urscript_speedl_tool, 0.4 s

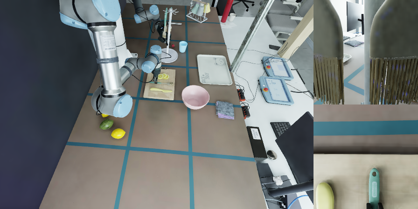R -1 972 903, 1 100 0, 12 0 99, 14. L 109 873 1274, 40 36 -84, -90 0 -43, 20. Camera 1005, 0 82 57, 100 -1 0

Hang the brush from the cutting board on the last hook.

speedl(in_tool([0.001, 0.001, -0.129, 0.02, 0.00, -0.02]), a=5) # right
rq_move(254) # right
speedl(in_tool([0.000, 0.000, 0.000, 0.00, 0.00, 0.00]), a=5) # left
rq_move(255) # left
